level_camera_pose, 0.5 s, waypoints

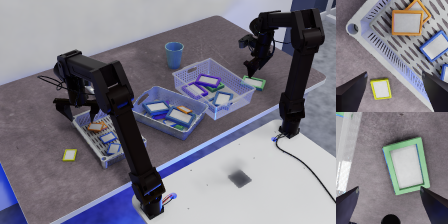R 365 865 1310, -9 99 4, 62 2 78, 80. L -303 858 992, -1 100 1, 99 1 -12, 71. Camera 955, 0 64 77, 100 0 0
R591716578491599504562502578080 L424714498499600501599501488071

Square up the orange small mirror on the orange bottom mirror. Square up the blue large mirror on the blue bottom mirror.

R575710566497600501597503523080 L431718509501600499599499485075
